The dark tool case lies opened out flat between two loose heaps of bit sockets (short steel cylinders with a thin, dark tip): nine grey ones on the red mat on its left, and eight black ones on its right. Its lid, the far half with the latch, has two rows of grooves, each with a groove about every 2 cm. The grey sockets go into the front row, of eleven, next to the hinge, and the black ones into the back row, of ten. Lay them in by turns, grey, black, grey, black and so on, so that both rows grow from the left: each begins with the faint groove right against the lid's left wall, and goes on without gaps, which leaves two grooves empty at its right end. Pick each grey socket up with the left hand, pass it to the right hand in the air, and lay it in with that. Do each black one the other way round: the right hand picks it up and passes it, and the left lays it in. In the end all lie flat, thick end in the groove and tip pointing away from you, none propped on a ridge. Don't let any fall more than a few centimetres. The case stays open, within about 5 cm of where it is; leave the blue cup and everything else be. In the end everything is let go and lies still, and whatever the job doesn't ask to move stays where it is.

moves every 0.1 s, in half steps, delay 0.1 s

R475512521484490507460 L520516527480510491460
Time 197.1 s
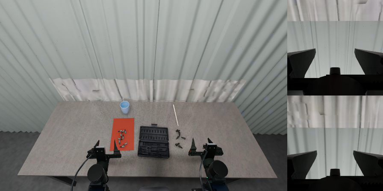C548 R583685333500509600400501499084 L452682329497507600400499497084

R448524541467482512460 L543532555463522482460
R420524564457472522460 L567538582450536471460
R407524579450468527472 L581538597444544463465
R397530584448462533484 L588544603440550457477
R393534582448458535495 L590550601441552453491
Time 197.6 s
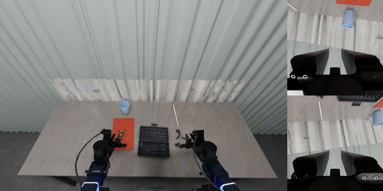C548 R568693346477543588403485482025 L465693345525545586404521517022

R393536578448456537500 L591556597441554451500
R394540574448456539500 L591560591441554449500
R394544572448456541500 L584554579445550449500
R394544570449454543500 L576548568451546451500
R402538563456456542500 L559536547462538460500
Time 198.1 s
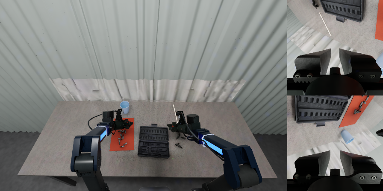C548 R542703366436559549424446465022 L485706370572556541431566530017

R411536555458460540500 L546528531472530466500
R432528538466470532500 L525514511485516481500
R448522525474476527500 L510506497494508492500
R473512510485488515500 L502502496
R490508499494494508500
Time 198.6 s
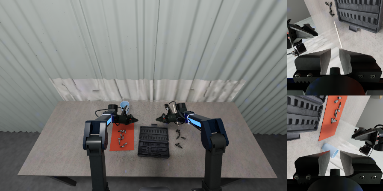C548 R525710379413547514451419468022 L492710377585548521448581528017

R498504498 L502504498
R498504500 L502504496
R498506500
R500508500
R500506500
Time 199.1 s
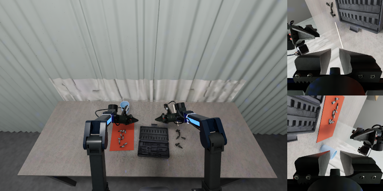C548 R525710378412546513452418468022 L492711376586547520449582528017

hold
hold
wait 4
L490514491478488507500
L481528483457476516500
L468546472434460526500
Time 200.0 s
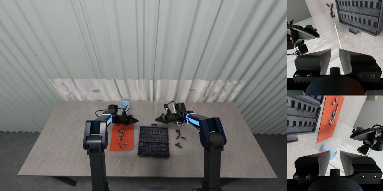C548 R525710378412546513452418468022 L492712375585550519447583520017

L460554466424448532500
L458558462422436536500
L458558462426432538500
L458556464432424538500
L454558463438420538500
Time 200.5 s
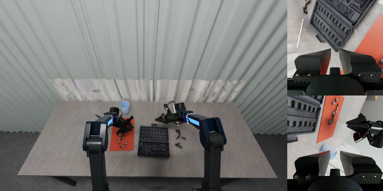C548 R525710378412546513452418468022 L484724367561578513435559451017

L454558465444414541500
L454556465449412543500
L456556467457408546500
L454560465463406548500
L456560469473410547500
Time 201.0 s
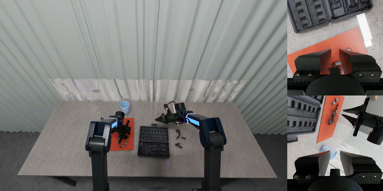C548 R525710378412546513452418468022 L476737359526596505473513405017

L459554474481416545500
L469542484490444531500
L477534489497470518500
L482518493499486510500
L484506497500492508500
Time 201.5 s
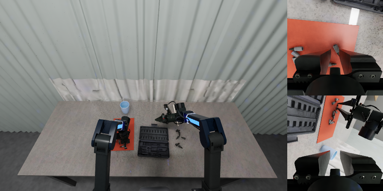C548 R525710378412546513452418468022 L472748355504600500513500401017

L486500497500496508500
L488500497500496508500
L488500497500496508500
L486500497500496506500
L490500495
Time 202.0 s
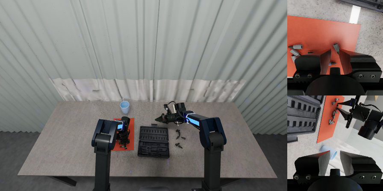C548 R525710378412546513452418468022 L471748356502600501515501401017

L496500496
hold
hold
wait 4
L500504500500474500500
L500508498500446500500
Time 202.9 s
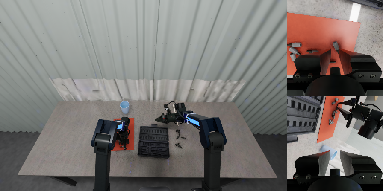C548 R525710378412546513452418468022 L470749355500600500521500402017

L500510500500444500500
L500512502500454500500
L500524502500474500500
L502536500500490498500
L502536500
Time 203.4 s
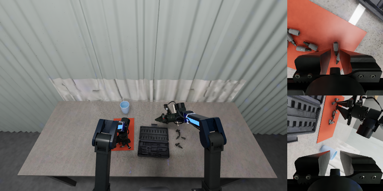C548 R525710378412546513452418468022 L470751355500600500548500413017

L502530500
L504518502
L504512500
L504506500
L502504500
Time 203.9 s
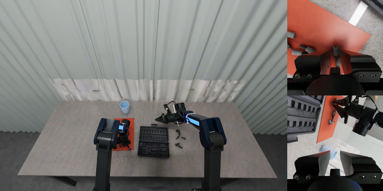C548 R525710378412546513452418468022 L470756355500600501549501413017

L502502498498500498483
L504502498498500498484
L504502498498500500490
L502502498498500500490
L500502498498500500490
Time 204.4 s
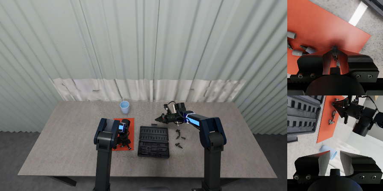C548 R525710378412546513452418468022 L470756355500600500549500413012

hold
hold
L502480498
L500458498
L508440506505524488490
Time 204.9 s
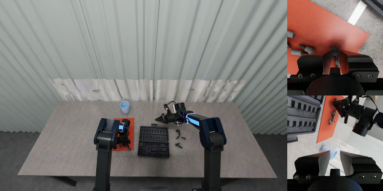C548 R525710378412546513452418468022 L470754355500600499549499413012

L515436511509548476490
L533430520518578467490
L547426527526596463490
L562426538536604462490
L568428542544602460490
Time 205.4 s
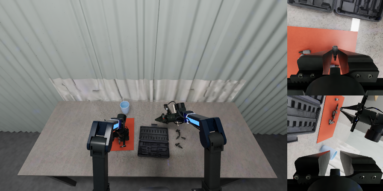C548 R525710378412546513452418468022 L476739359523597505504505400012

L572434544552600463490
L573434546560596465490
R494498504 L575436550570592468490
R487496509 L577440551576588468490
R479494515 L581444551584582469490
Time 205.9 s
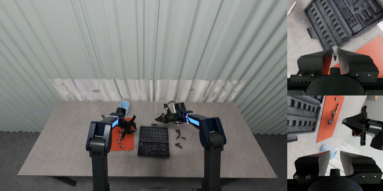C548 R524710379412546513453418468022 L492725367557581513445549432012

R475494517 L583444551588578469490
R477494517 L579448551590566471490
R481496517 L573452546588558475490
R485498513 L560462536571542480490
R489500509500502496500 L549470527559532483490
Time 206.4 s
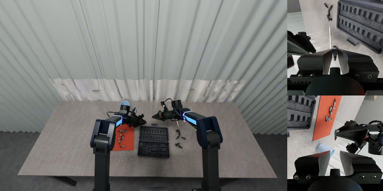C548 R519708383412545512453418467022 L509716377582554519444582510012

R494502506 L529478518537518490490
R498504504 L513484511520510495490
R502506502 L506488506510504497490
R500504502 L504490504508504496490
R502504502 L504490504508504496490
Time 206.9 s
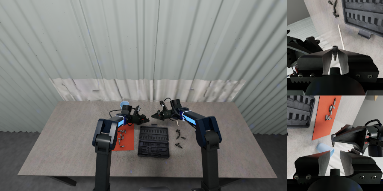C548 R518708384412546513453418467022 L512715379585549520447581524012

L506490504508504496490
L504492504506502496490
L502494502
hold
hold
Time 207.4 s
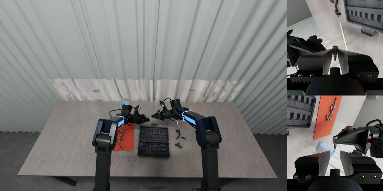C548 R518708384412547513452419467022 L513714380586547521449582528012

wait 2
R478512501496500500500
R458524504492500500500
R460520504
R476508503
R494498508
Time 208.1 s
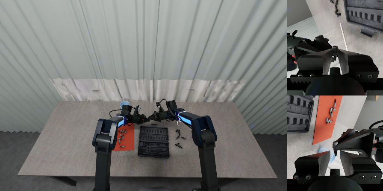C548 R512712383413548511451418471022 L513714379586547521449582528012

R500498506
R500496504502500502477
R500496502502500502477
R500496502502500502492
R502498502502500500494
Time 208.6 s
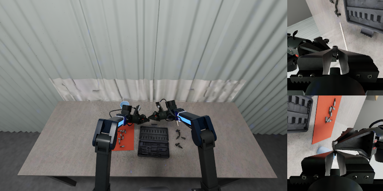C548 R512712384413547511452418470007 L513714379586547521449582527011

R502498502502500500494
R502498502502502500494
hold
hold
hold
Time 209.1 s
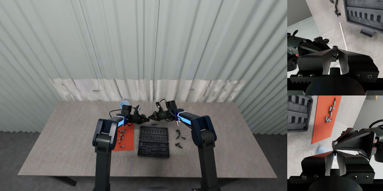C548 R511712384412547511452418470006 L513714379586547521449582527012

hold
L500500500500500500514
L500500500500500500512
L498500500500500500509
R496498498 L496500500
R496520492495502484494 L464488498
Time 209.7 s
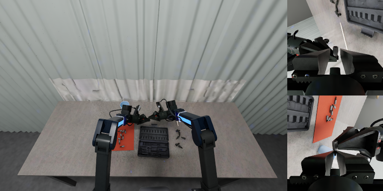C548 R512712385413547513451418471006 L513714379586546520450582527022

R499542486488506467494 L430476494
R485562475483512445494 L390470494
R470572464482516433494 L372470493
R460580460480520429494 L366472488500504502500
R464584462480524427494 L367472486
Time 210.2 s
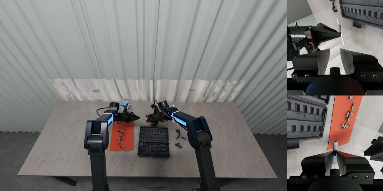C548 R507722381436575514423438481006 L491707380586546522449582527022

R472584464484528425494 L381480485
R478582467486530425494 L393488482
R488580471490528431494 L419492483496504500500
R500578472492526437494 L443492485
R513564481492518459494 L475498489
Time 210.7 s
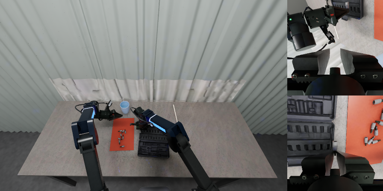C548 R496740374491599514400490502006 L462700380585547523448581529022

R519550485495508480494 L495504490
R516540497498504492494 L502506494
R510538503 L502506496
R508532498 L502504496
R508526496
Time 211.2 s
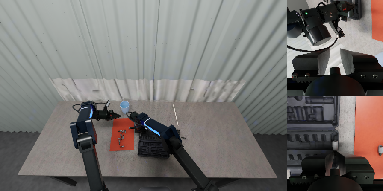C548 R497748373498599513400498505006 L461700379586547521449581528022

R508516496
R508514496
R510512497
R510510497
R510510497
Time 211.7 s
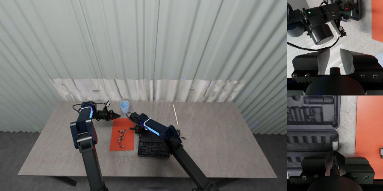C548 R497750373498599513400497505006 L462701379586547521449581528022

R508510496
R508508496
R506504496
hold
hold
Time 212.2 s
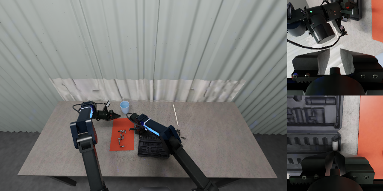C548 R498751372500599512400499506006 L462701379586546521449581528022

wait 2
R500498500500500500514
R500498500500500500510
R500498500500500500506
R498496500
R498476500
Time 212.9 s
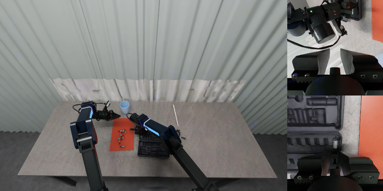C548 R499751372501599512400500506016 L462701379586546521449581528022

R498456500
R518440495498518504500
R541438488498534506500
R581450477494554508500
R606462470493566510500
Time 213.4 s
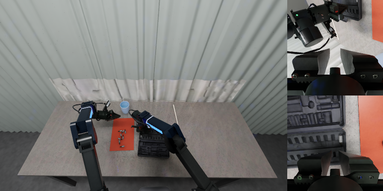C548 R505740370502599510402500520016 L462701379586546521449581528022

R616472469495572512500
R614480470497574512500
R612488468495572510500
R614492466496572508500
R616500467496572508500
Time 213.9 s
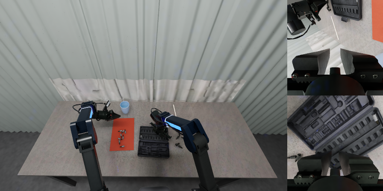C548 R537735360501600504433498574016 L462701379586546521449581528022

R618506467496572506500
R606516470496566506500
R596522471496562504500
R563528482498540504500
R539532490500520502500
